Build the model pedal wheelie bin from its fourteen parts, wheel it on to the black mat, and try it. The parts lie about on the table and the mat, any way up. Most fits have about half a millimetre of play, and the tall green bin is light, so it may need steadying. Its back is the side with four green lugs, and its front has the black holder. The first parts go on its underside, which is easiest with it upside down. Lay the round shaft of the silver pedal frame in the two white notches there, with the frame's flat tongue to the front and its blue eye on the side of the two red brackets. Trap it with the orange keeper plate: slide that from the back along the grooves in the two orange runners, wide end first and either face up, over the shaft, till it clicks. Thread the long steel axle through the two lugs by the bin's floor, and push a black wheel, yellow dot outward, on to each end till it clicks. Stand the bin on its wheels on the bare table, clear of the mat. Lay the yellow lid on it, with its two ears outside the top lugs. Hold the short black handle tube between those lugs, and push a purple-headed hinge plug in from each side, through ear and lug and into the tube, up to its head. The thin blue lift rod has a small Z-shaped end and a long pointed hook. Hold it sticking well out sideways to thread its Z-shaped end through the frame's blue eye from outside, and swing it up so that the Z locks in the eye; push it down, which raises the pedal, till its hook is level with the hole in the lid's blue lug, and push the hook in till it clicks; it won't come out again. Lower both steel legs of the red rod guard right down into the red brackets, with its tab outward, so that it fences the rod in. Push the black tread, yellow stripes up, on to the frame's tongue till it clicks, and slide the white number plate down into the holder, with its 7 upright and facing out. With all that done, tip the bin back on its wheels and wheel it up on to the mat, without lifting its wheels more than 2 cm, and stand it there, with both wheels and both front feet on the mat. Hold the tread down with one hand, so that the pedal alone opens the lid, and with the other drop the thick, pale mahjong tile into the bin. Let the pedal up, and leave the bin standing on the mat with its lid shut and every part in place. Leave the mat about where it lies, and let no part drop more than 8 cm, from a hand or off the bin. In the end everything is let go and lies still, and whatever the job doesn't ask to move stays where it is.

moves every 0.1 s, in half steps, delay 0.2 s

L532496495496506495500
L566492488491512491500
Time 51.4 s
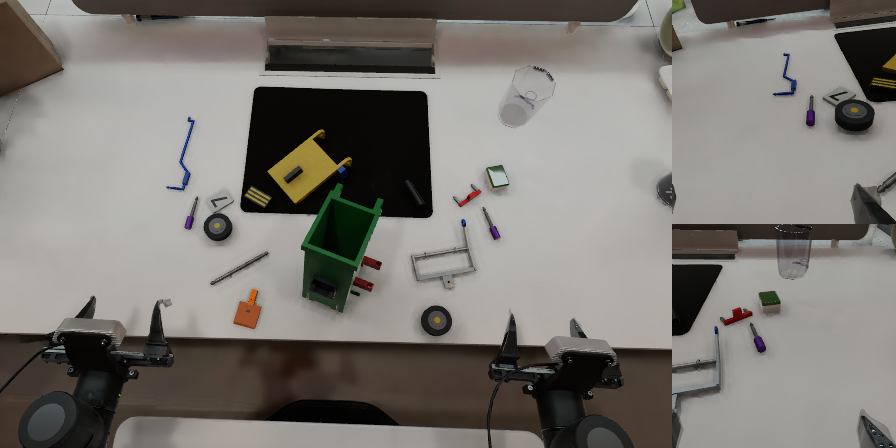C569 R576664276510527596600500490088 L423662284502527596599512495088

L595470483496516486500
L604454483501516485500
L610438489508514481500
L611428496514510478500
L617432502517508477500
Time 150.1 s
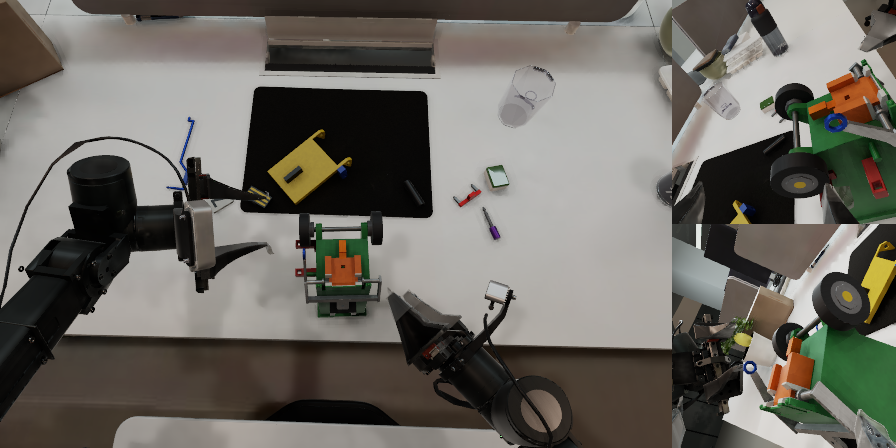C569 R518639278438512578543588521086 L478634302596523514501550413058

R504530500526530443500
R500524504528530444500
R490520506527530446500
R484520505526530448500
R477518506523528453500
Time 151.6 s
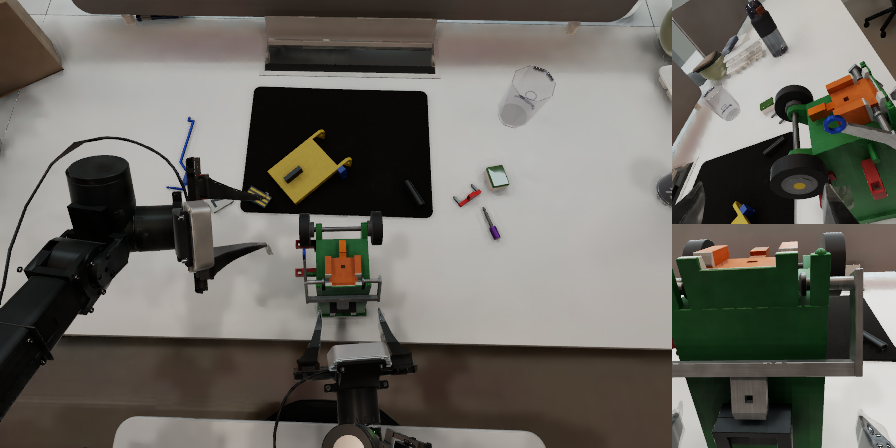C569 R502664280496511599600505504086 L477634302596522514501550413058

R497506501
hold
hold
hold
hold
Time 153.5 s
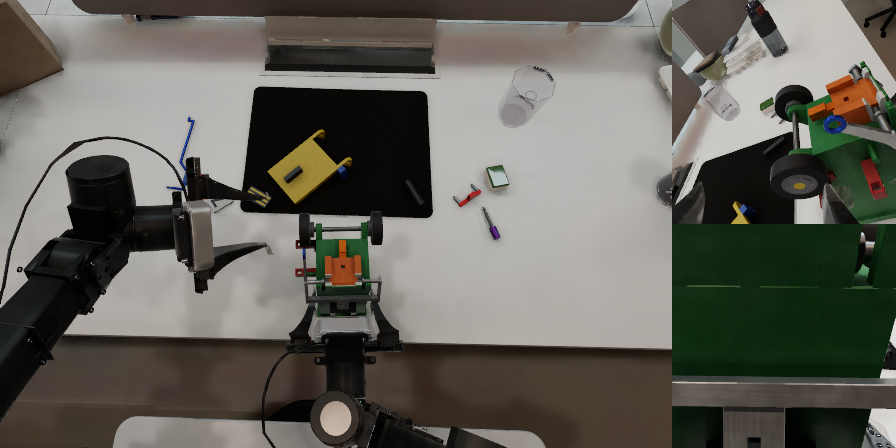C569 R501668289499511599600501500086 L477634302596522514501550413058

R498498517
R498498517
R497498514
R496498507501496503460
R496498503501498503460
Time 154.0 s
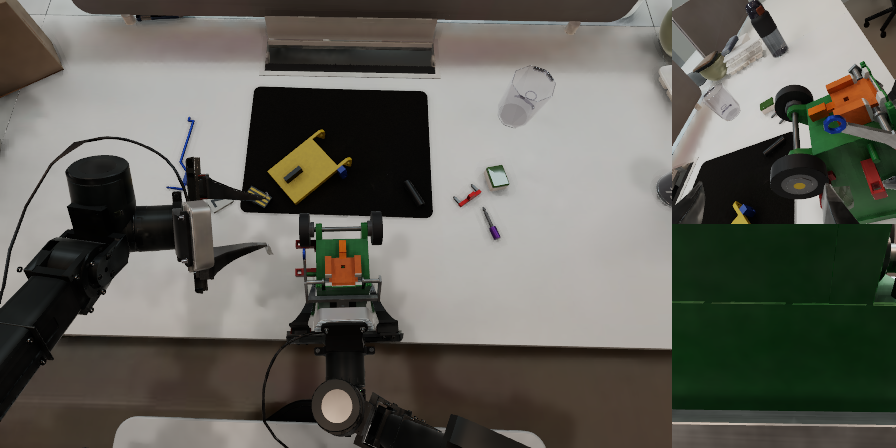C569 R501668292499511599600501500086 L477634302596522514501550413058

R499498502501498503460
R499498502501498503460
R499498502501498503460
hold
hold
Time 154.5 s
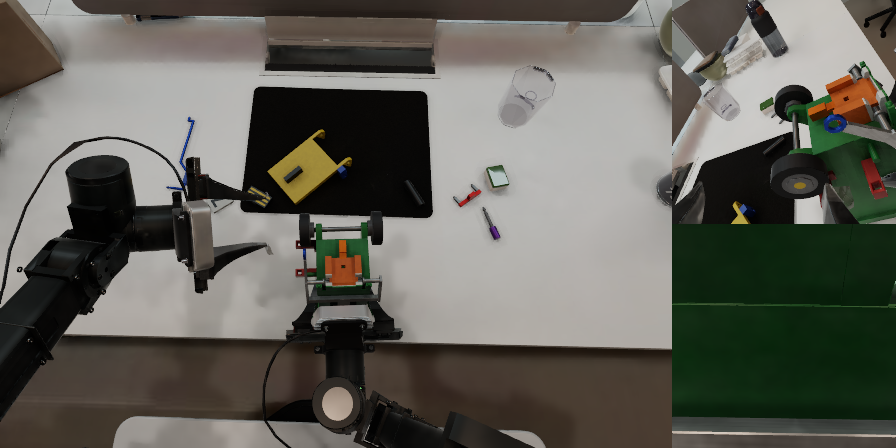C569 R501668292498511599600501501076 L477634302596522514501550413058

hold
hold
R500478500
R502458501500502500490
R504442500
R506430501502504501490
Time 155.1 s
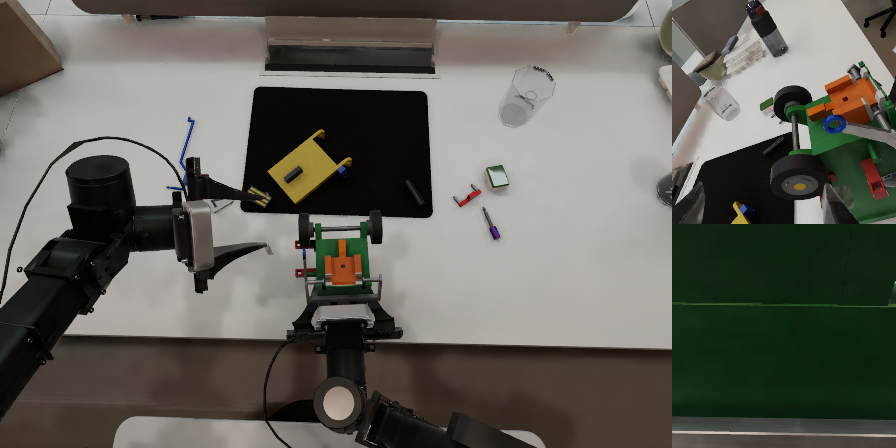C569 R501667292497512599600499503076 L477634302596522514501550413058

R518406496503506490490
R529386493503506481490
R547382484502506462490
R559392479499506447490
R555426477496504436490
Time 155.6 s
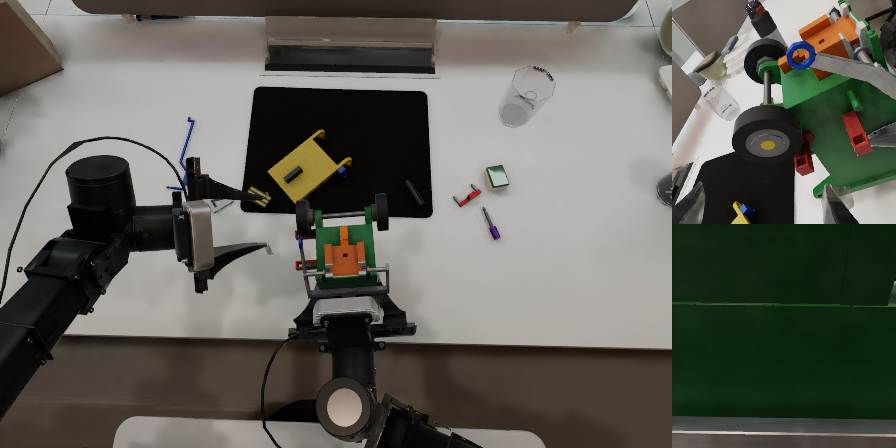C569 R505647291498512599599488503076 L477634302596522514501550413058

R545450479493502433490
R535470482493500433490
R528476486494500435490
R521480491496500436490
R517482493496500436490
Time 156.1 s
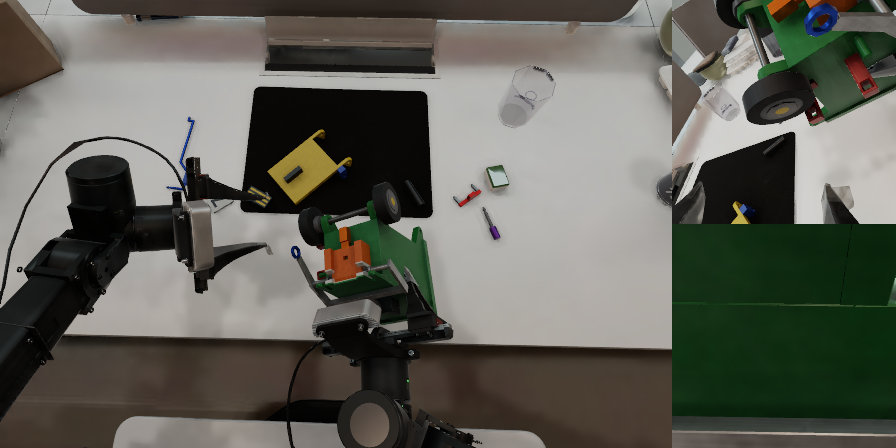C569 R515640286503518598579440509076 L477634302596522514501550413058

R514486496495500438490
R511486497496500439490
R507486499496500439490
R505488503497500437490
R503490506497500437490
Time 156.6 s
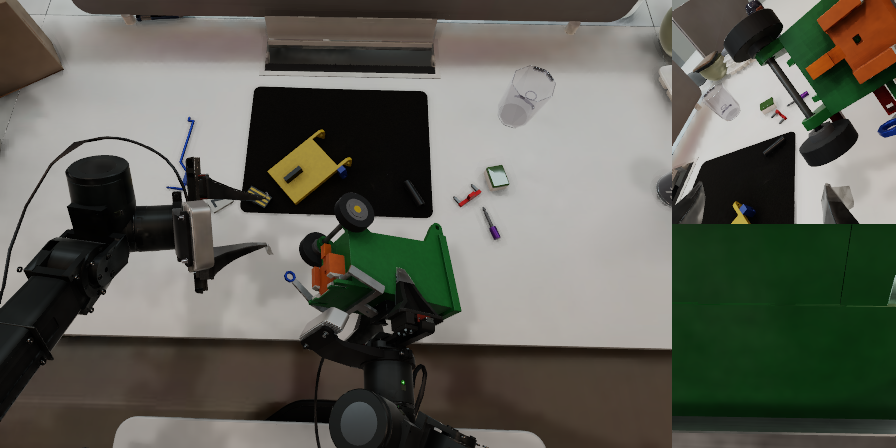C569 R516643285506524597539410520076 L477634302596522514501550413058

R502490508499500438490
R500488509499500438490
R499486511500500436490
R499484515498500436490
R498486517498500436490
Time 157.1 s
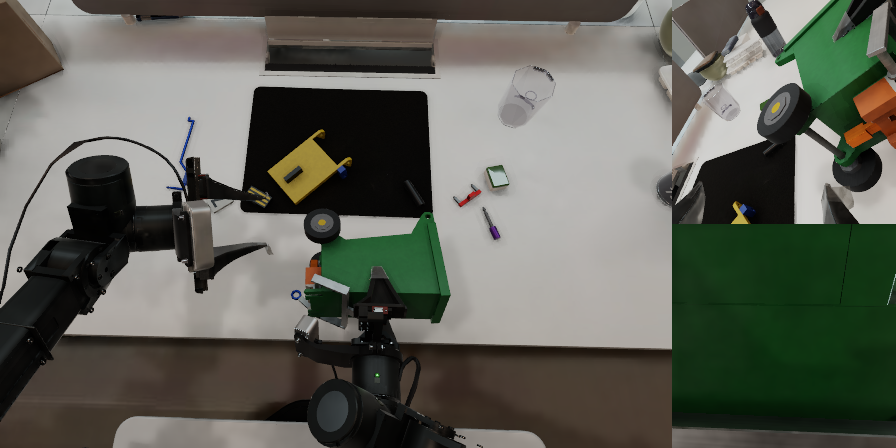C569 R514647286510528596488405529076 L477634302596522514501550413058

R497486519498500436490
R497486519498500436490
R496484520498500436490
R495484522498500436490
R494484524497500433490
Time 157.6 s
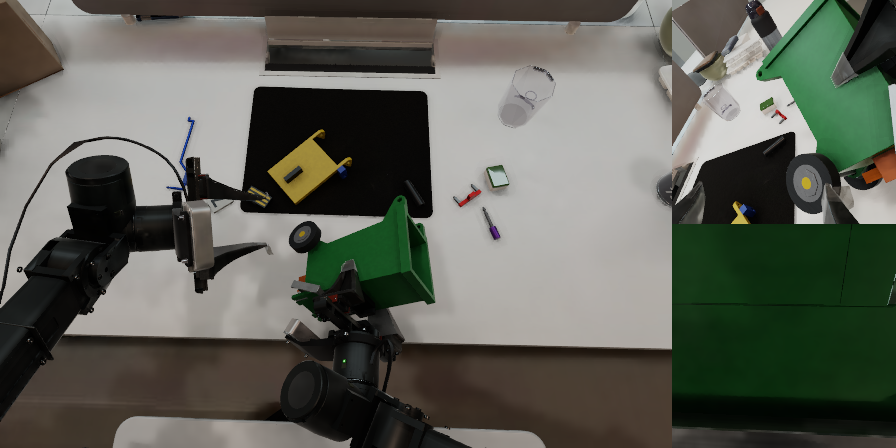C569 R511650290515530594442425533076 L477634302596522514501550413058

R495482527497500433490
R496482529497500433490
R496480529497500433490
R498478529499500438490
R500476525500502445490
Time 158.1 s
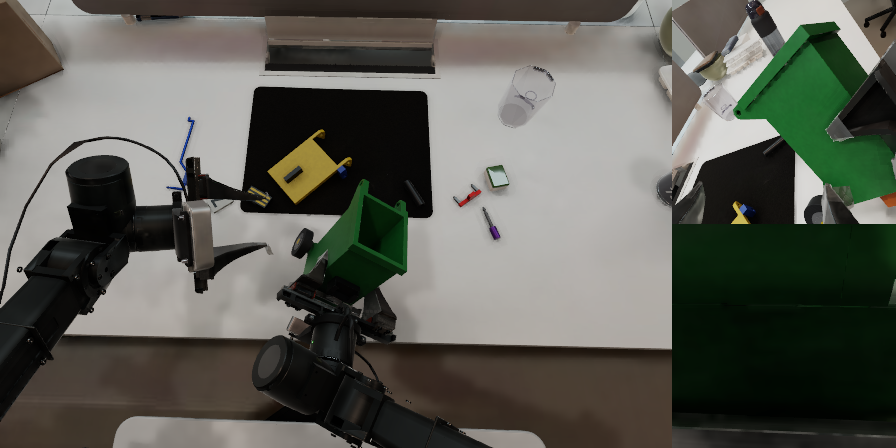C569 R506653296521532592412465532076 L477634302596522514501550413058

R504478522501504451490
R505482521503504456490
R510492515505506469490
R513498509510508481490
R513486505513508489490
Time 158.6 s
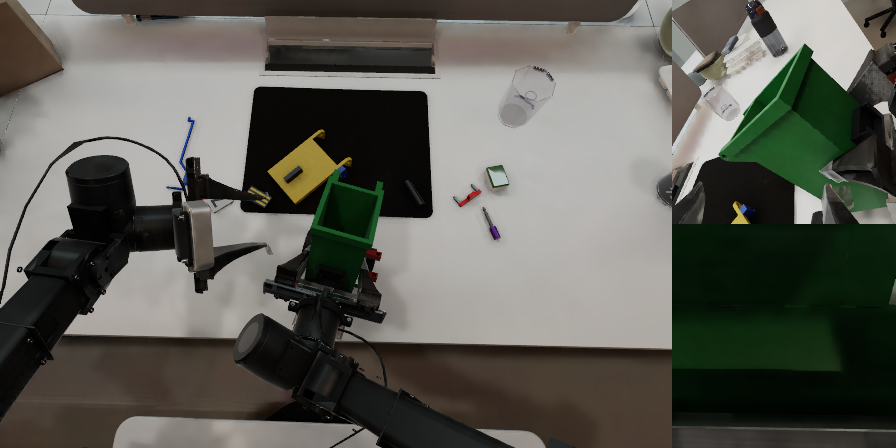C569 R503657301525533591404497528076 L477634302596522514501550413058

R514474503514508494490
R517466502514510494490
R517466502514510494490
R518466501513510493490
R518466501513510493490
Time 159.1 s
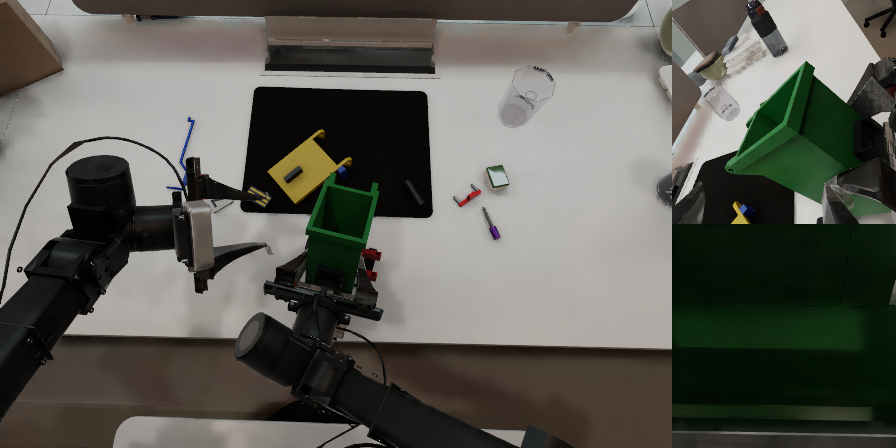C569 R502659301525532591404498527076 L477634302596522514501550413058

R515470501512508495490
R511474501510506498490
R504482500507504499490
R503494499
hold
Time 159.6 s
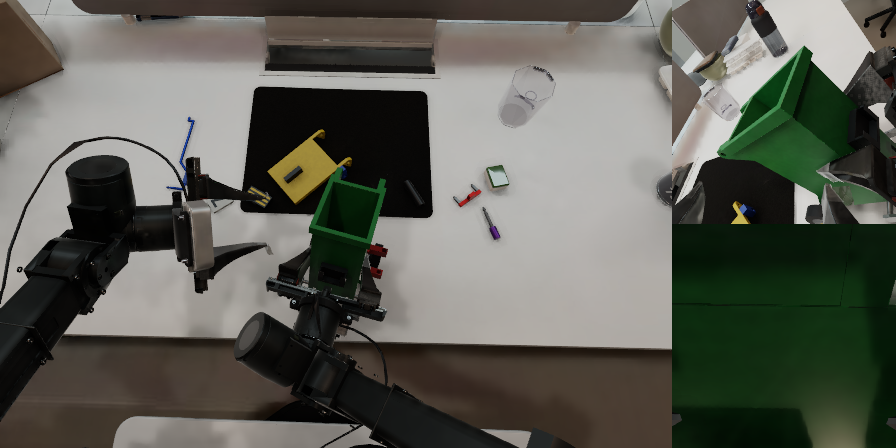C569 R505655301529526592405499530076 L477634302596522514501550413058

hold
hold
R500512500
R500524500
R500530500
R500532500
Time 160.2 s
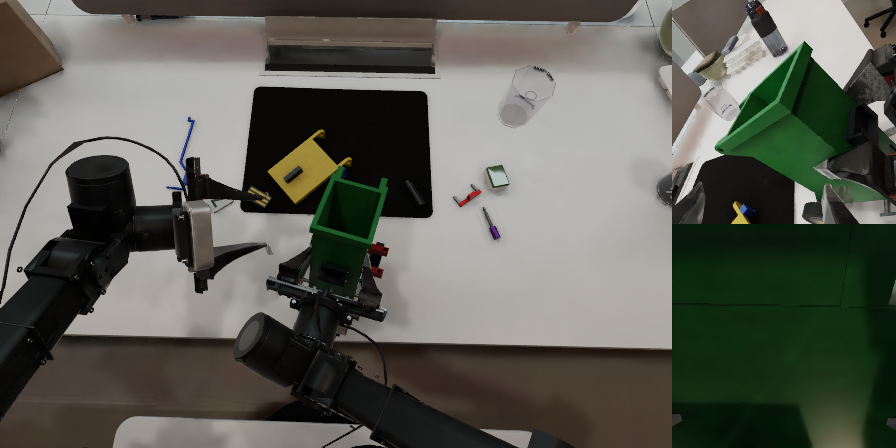C569 R505656301529525592405498531076 L477634302596522514501550413058

R497524496
R497520494
R497518489
R497516485
R498516483
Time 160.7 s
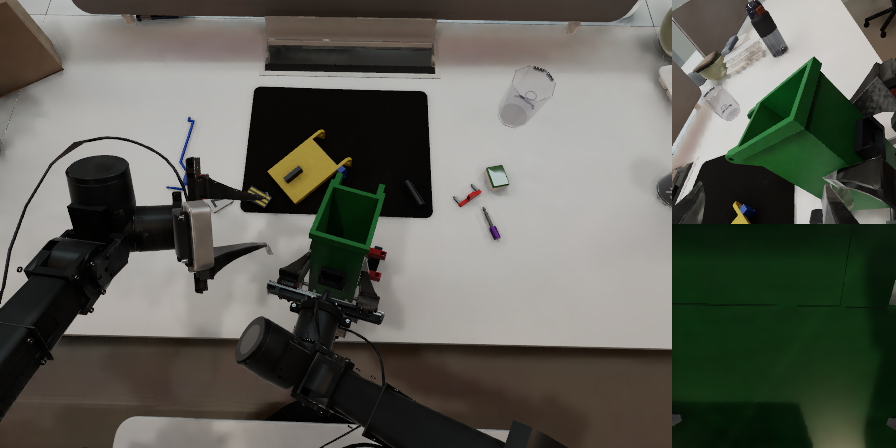C569 R504660300529526592405498530076 L477634302596522514501550413058

R498518483
R497520485
R495522484
R495526484494498499490
R493528483494498499490
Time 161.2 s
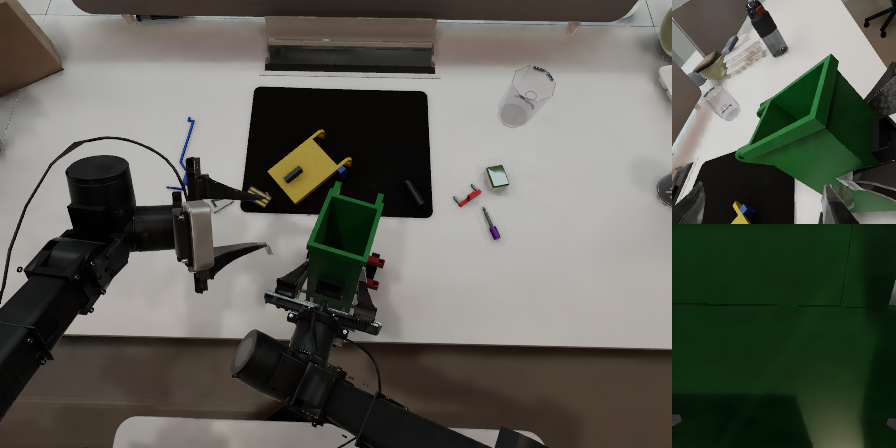C569 R503660297530523593405498531076 L477634302596522514501550413058

R493532483491498500490
R493534483491498500490
R494536481490496502490
R493540480488496501490
R494538486487496500490
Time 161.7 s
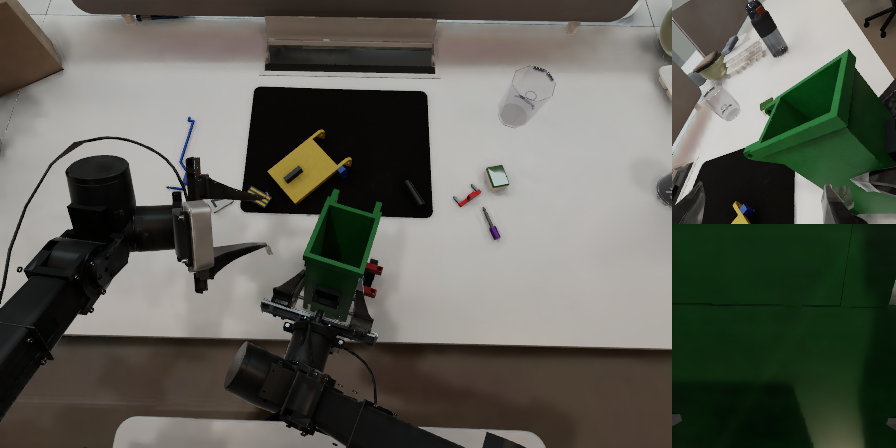C569 R502660294531520593405497532076 L477634302596522514501550413058

R498538492486496501490
R497538496486496501490
R497538496486496501490
R497538496486496501490
R497538496486496501490
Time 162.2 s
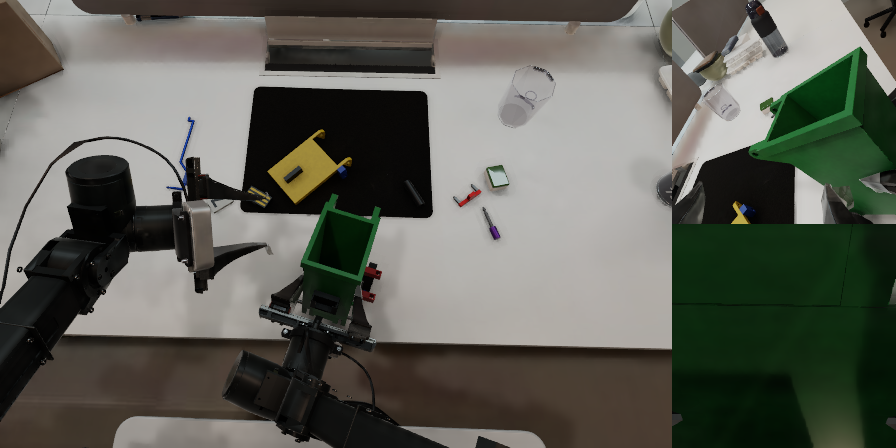C569 R502660292531519593405497532076 L477634302596522514501550413058

R497536496485496503490
R497534496485496503490
R499526497488496501490
R498516499491496500490
R498514499491498500490
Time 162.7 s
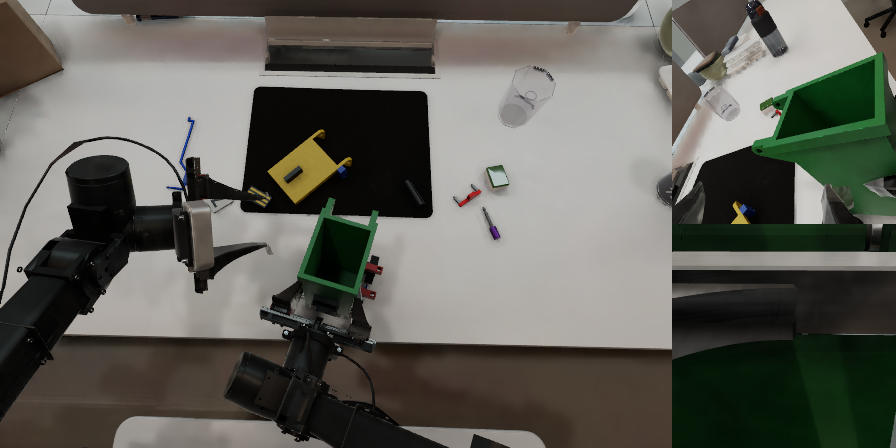C569 R502663292530522593405497532076 L477634302596522514501550413058

R498512499491498500490
R498510499493498501490
R498510499
hold
hold
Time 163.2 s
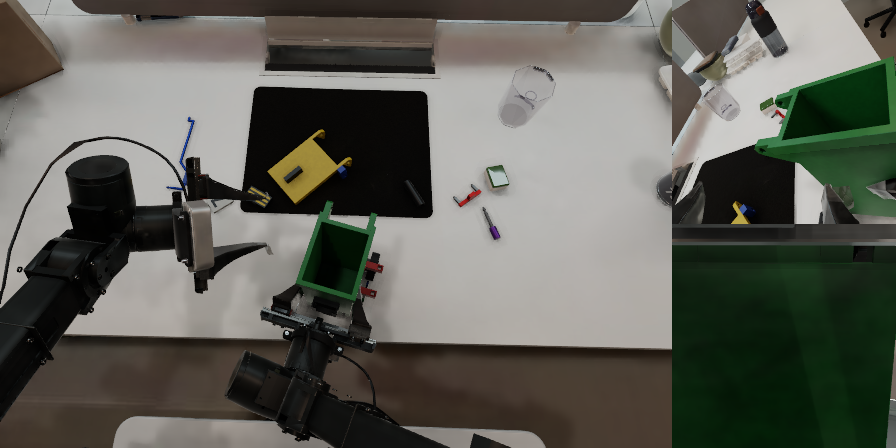C569 R501665292529525592405498531076 L477634302596522514501550413058

hold
hold
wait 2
R500498500503500499514
R500498500503500499512
R500498500503500499511
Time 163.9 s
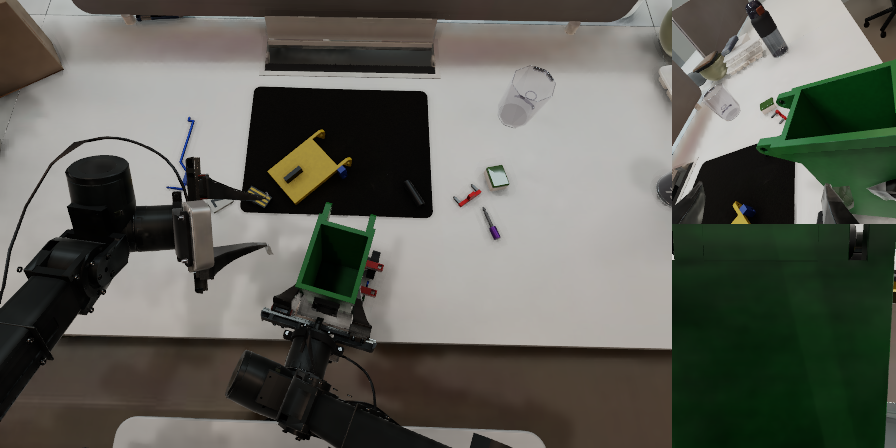C569 R501665292529526592405498531076 L477634302596522514501550413058

R505478503511504497500
R505476503513504498500
R504480502510504498500
R502488501
R495488479 L504514527487492507468
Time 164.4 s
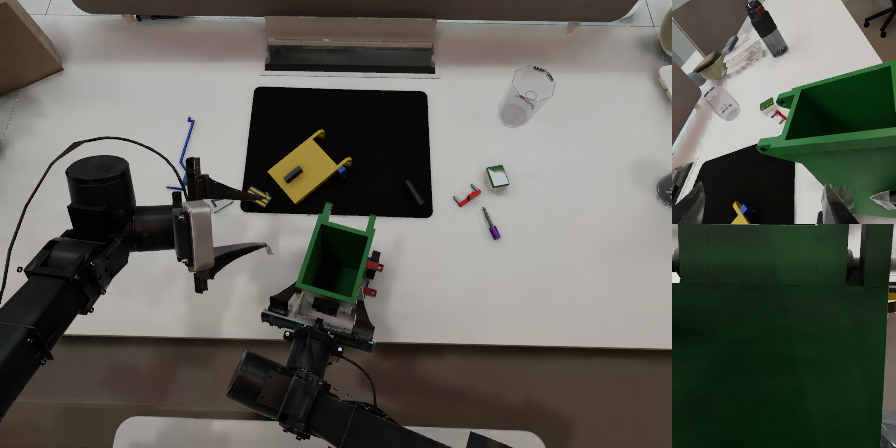C569 R501666292529527592405499530086 L477634302596522514501550413058

R489486460 L508528552476482512468
R486484445 L510554578460470519479
R494486444 L511566585451464524500
R501480451497500496500 L509574589448460524500
R506476455 L507578585448458524500
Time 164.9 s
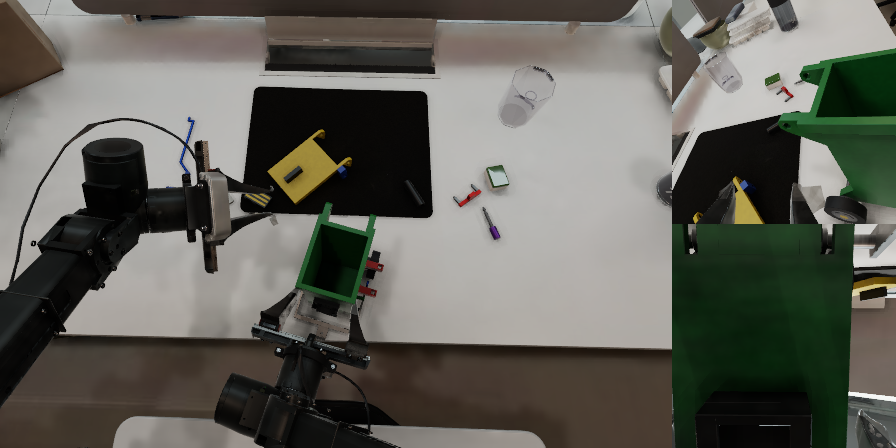C569 R498662283529526592405498530086 L479640315591535522510534406026

R515468460496498498500 L504584582451456524500
R522460459495496497500 L502586576453454525500
R541444458494496499500 L499588570455454526500
R556432455495494497500 L497588564457454525500
R583430460497496496500 L492580553465458522500
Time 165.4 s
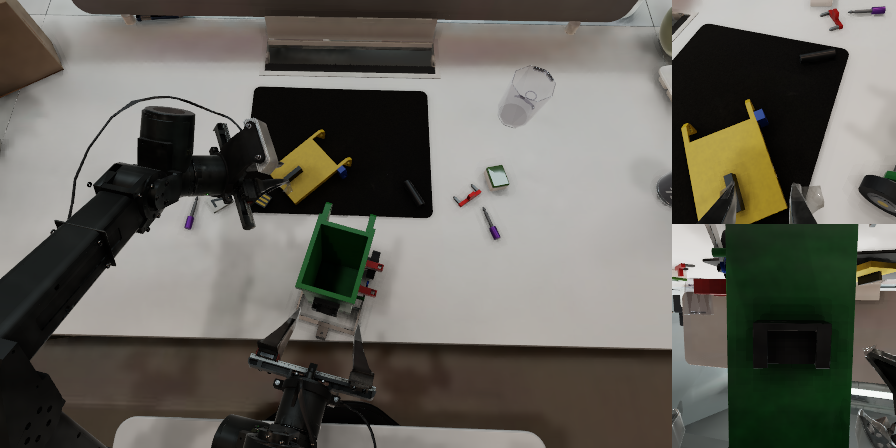C569 R501653274526526593404499527086 L482658334573561531537504407026

R599434467499496497500 L492572541471462521500
R618468484501500498500 L494554528480470516500
R623496495503502499500 L496540520484476512500
R596546515503506499500 L496524512491486509500
R567574527502508501500 L495512504495492504500
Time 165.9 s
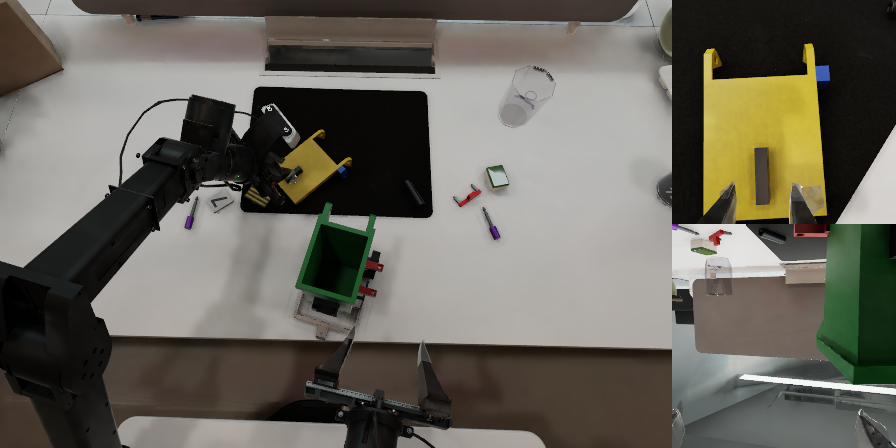C569 R525642268524526594403498525086 L481672343555577534559493419026

R530584529499506502500 L497506501
R510574528499504502500 L497504501
R498556521 L497504501
R496544516498502499500 L498504499
R495522509
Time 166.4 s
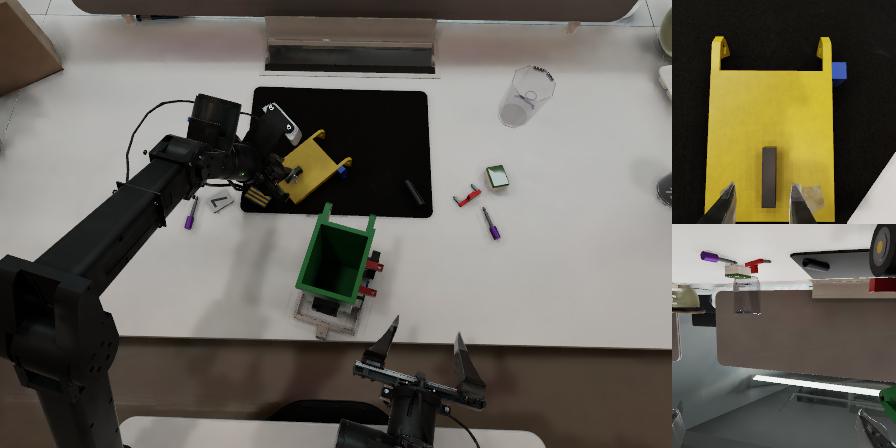C569 R535658273529525592405498530086 L481673344553578534561493421026

R498512504
R500506500
R502506501
R503504499
R503504499
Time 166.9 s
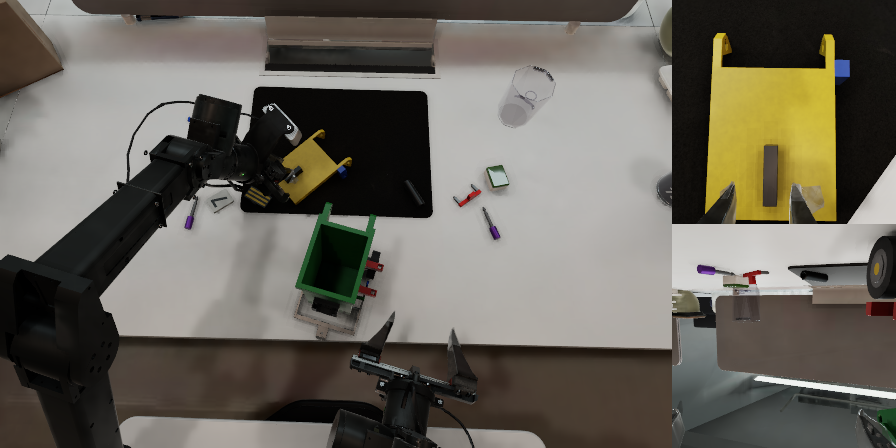C569 R534660275529525592405498531086 L481674344552578534562493422026

R501504498
R500504500
hold
hold
hold
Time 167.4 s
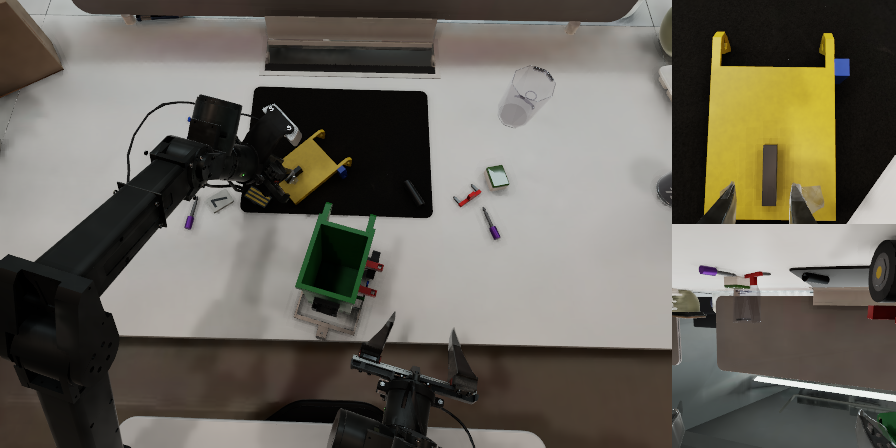C569 R534661275529526592405499531086 L481674344552578534562493422026

L510512507
L517522511
L517524511
L513520509
L512512511
L510512512
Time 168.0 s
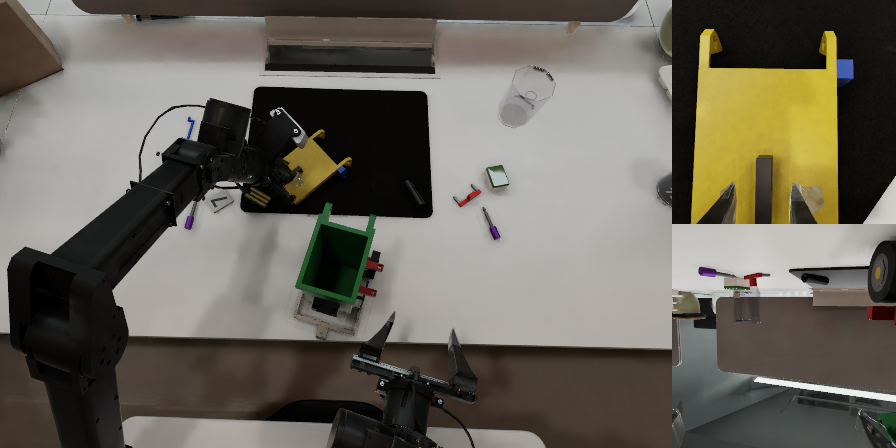C569 R534661275529526592405499531086 L483678345552579533562493422026

L510512510
L508508506
L506508506
L507508508
L507510508
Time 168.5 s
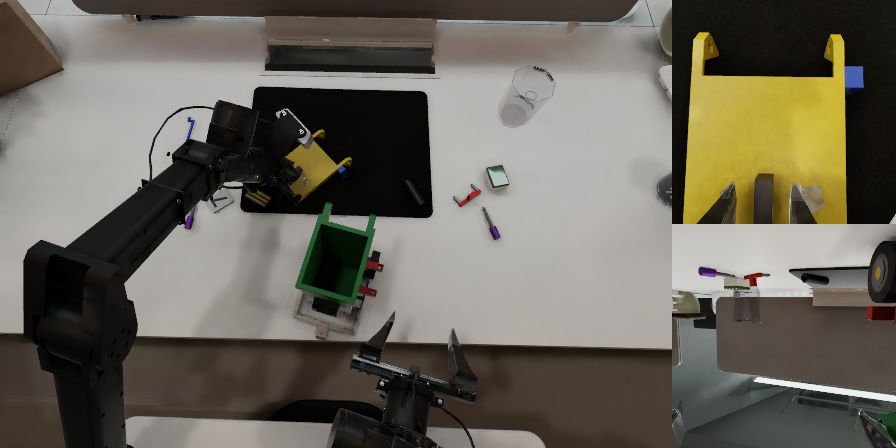C569 R534661275529526592405499531086 L485680346552579534562493422026

L504506505500500500475
L503502504501500498475
L503500504501500498487
L503500504501502498492
L501500503500502500492
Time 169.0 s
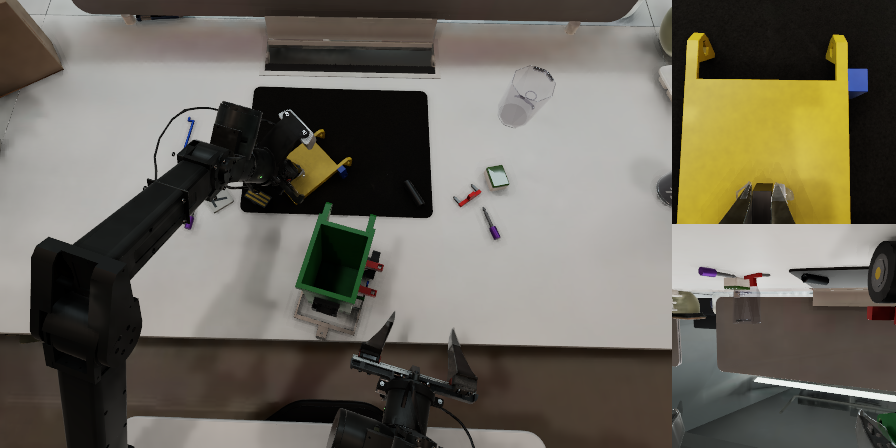C569 R534661275529526592405499531086 L486682347552578534562493422009

L501500503500502500492
hold
hold
hold
hold
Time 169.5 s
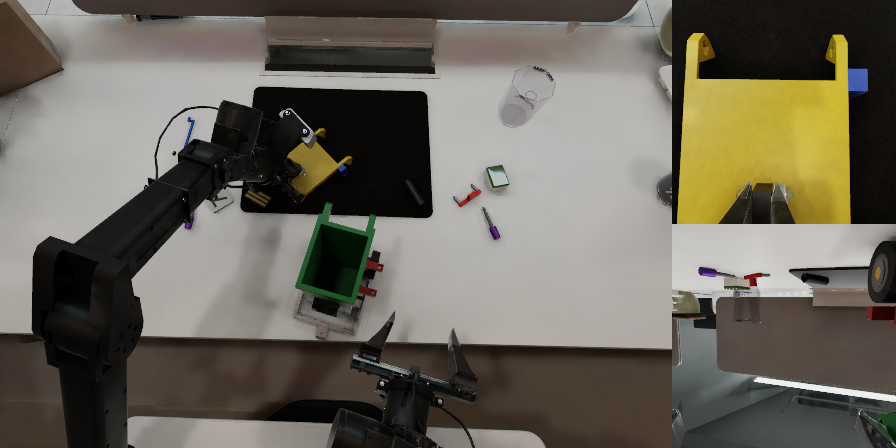C569 R534661275529526592405499531086 L486682347552578534562493422009

L499474497
L498448495501504498492
L478420495506506501492
L457398495511510501492
L448382488508502502492
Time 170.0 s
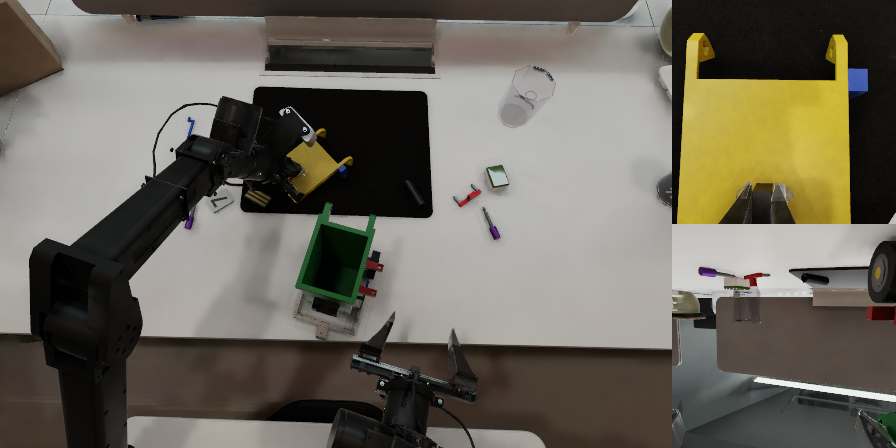C569 R534661275529526592405499531086 L486676346553579532560492420009

L452376474503494504492
L474374455496486507492
L488376442494480508492
L497388426489474508492
L501396417485468508492
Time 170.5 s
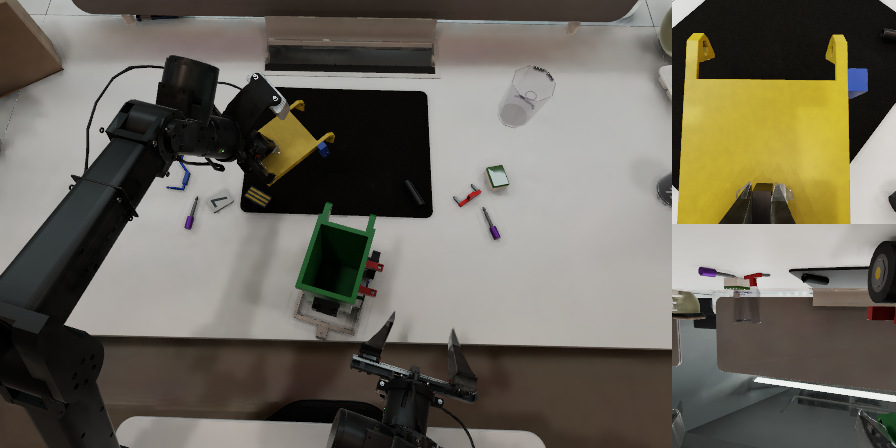C569 R534661275529526592405499531086 L477648341549580536563496423009

L506406408485462508492
L508416400485458508492
L515432392486454509492
L521444389488452510492
L536470390493452510492
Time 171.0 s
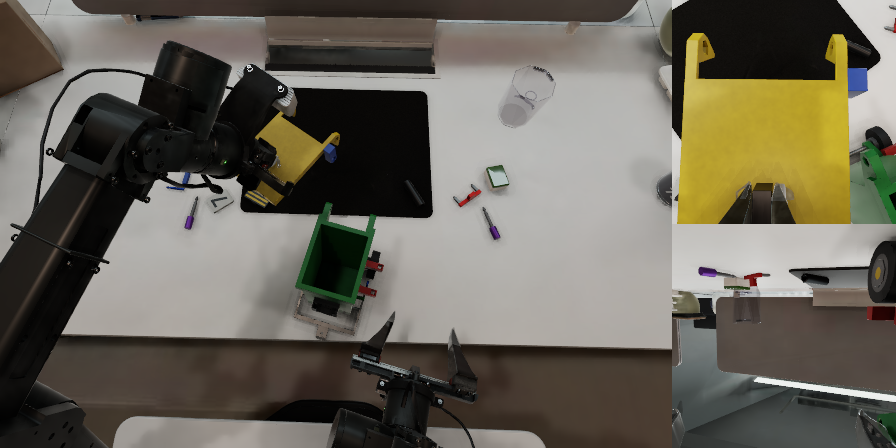C569 R534661275529526592405499531086 L482626319535586538580493441009

L548490394498452508492
L555516414503460506492
L556530433506466506492
L545534458509474505492
L536532476511480501492
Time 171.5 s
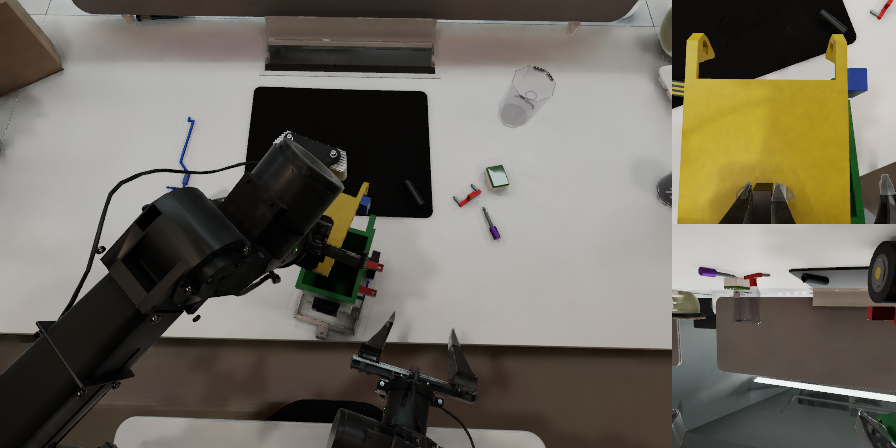C569 R534661275529526592405499531086 L497625294519589542593497463009

L518532492508488502492
L504528505509492500492
L496512512509492500492
L495498513507494499492
L493490512507494499492
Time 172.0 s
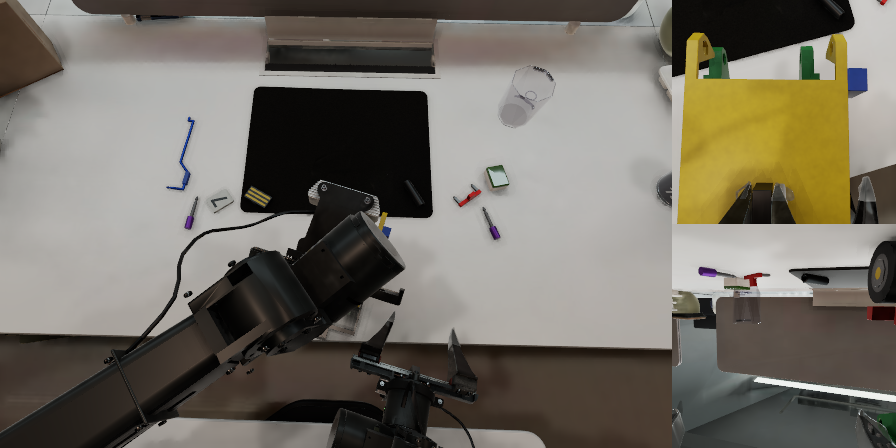C569 R534661275529526592405499531086 L502634290515588544595499468009

L494490508506496501492
L494490508506496501492
L493490510506496501492
L494494508504496500492
L496494503
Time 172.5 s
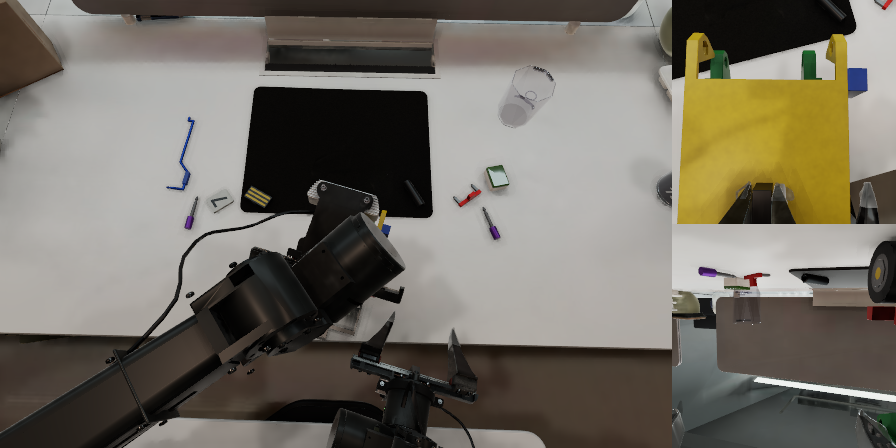C569 R534661275529526592405499531086 L502634291515588546595500469009

L499496502
hold
hold
hold
L500506500
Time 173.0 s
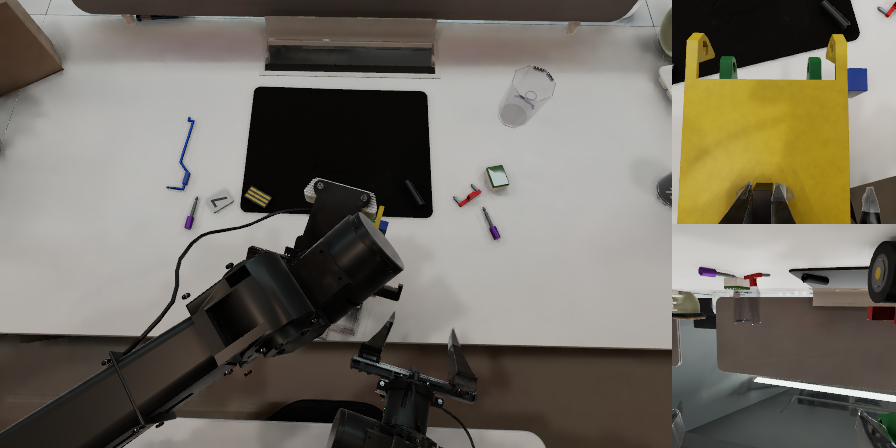C569 R534661275529526592405499531086 L501633291515587547596500470009

L501510498497502501492
L501510498
L501506498
L501508498
L502510496
L502510496
L502510496
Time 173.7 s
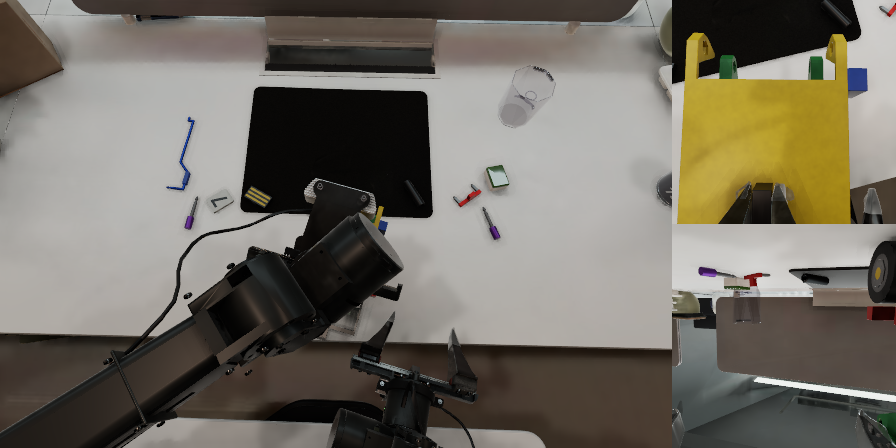C569 R534661275529526592405499531086 L501634291514587547596500471009

L502508496
L502508496
L504512497
L502516496
L502512496
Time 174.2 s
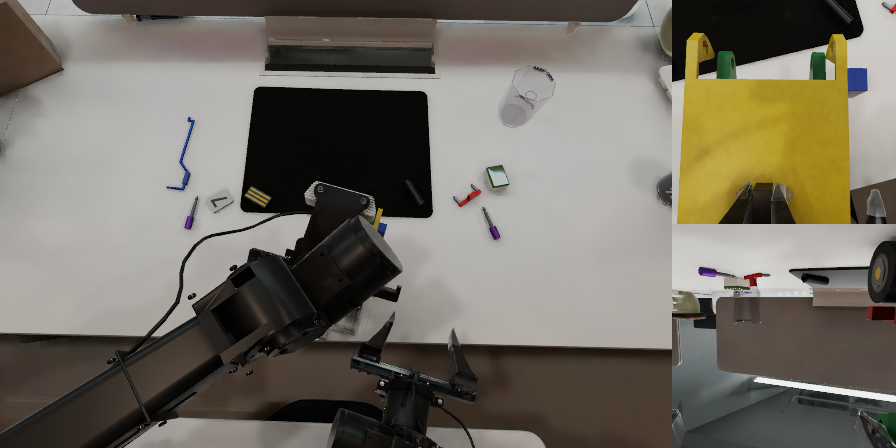C569 R534661275529526592405499531086 L501635291514587547596500471009

L502504496
hold
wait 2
L502502496
L501502498
hold
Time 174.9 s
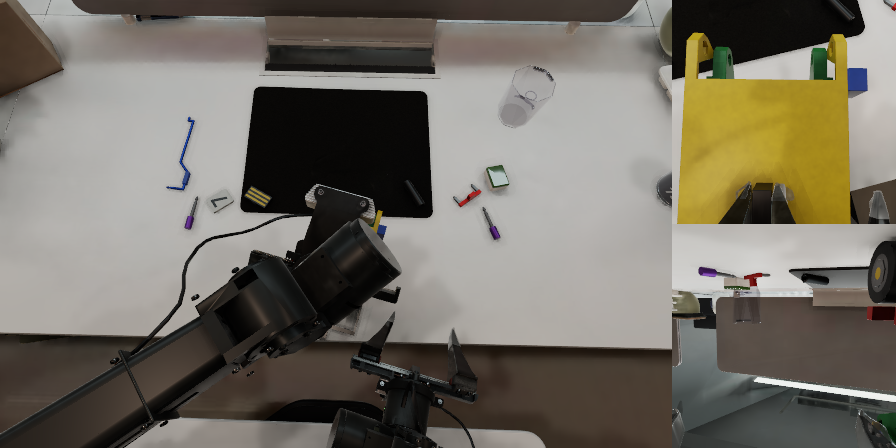C569 R534661275529526592405499531086 L501637291514587547596500470009

hold
hold
L500508500
L500514500
L502516501
L502514501
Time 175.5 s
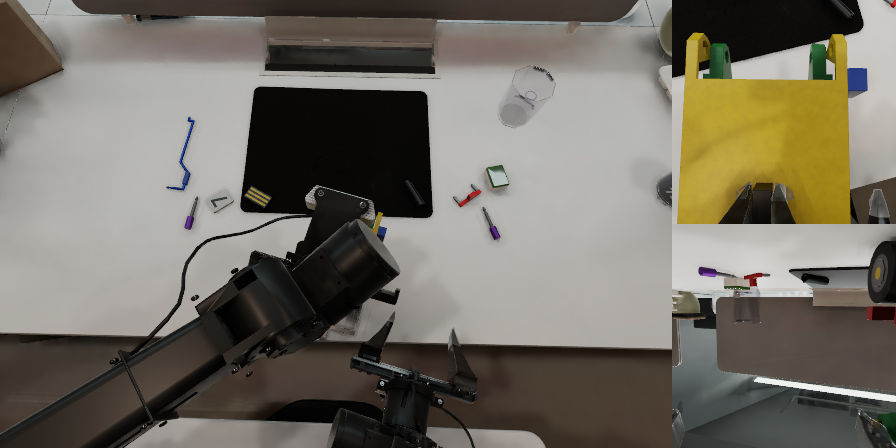C569 R534661275529526592405499531086 L501638291515588546595500470009

L502512501
L502510501
L502506501
hold
hold
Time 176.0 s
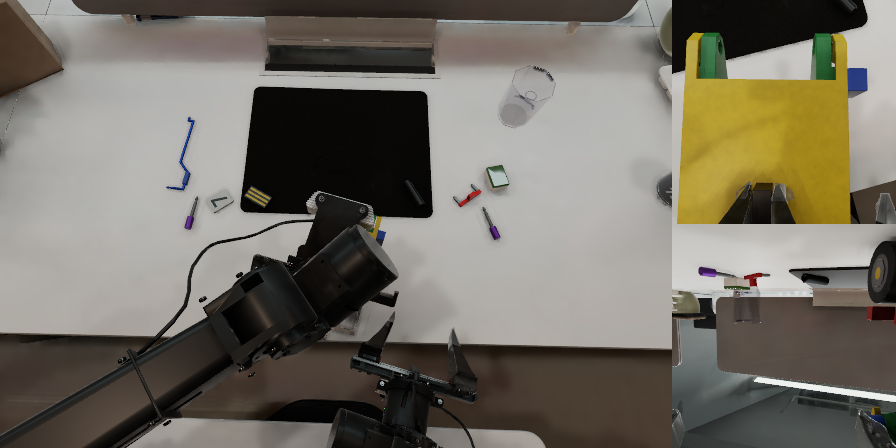C569 R534661275529526592405499531086 L501641291515588546595500470009

L500500500
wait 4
L500500500499500502514
L500500500499500502512
L500500500499500502510
L498504499
L498504499
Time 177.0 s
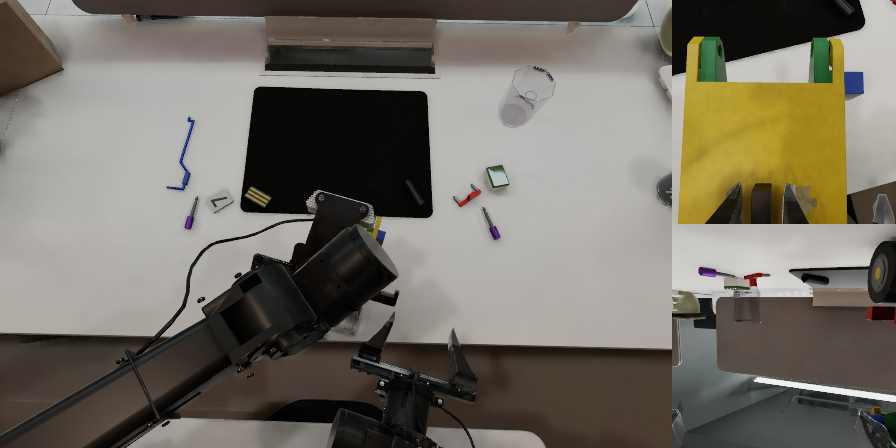C569 R534661275529526592405499531086 L502640291515587546595499470020

hold
R509486480494500515460 L494480490
R515470460488500530460 L491460479
R536476458482512542460 L475450484
R554494468476524549475 L459448492
